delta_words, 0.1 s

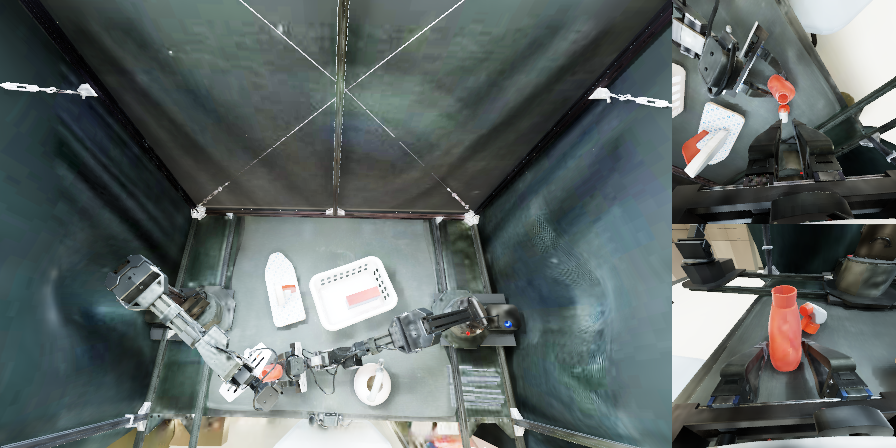R -189 1116 -11, -94 27 -18, -19 -1 98, 48. L -220 974 -3, 3 100 -4, -64 -1 -77, 13. Camera 1146, 2 90 44, 100 -2 0

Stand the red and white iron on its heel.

R right 8 up 41 near 2 tipaway 0 close 44 L left 29 down 4 away 23 tipnear 4 tipright 5 open 16
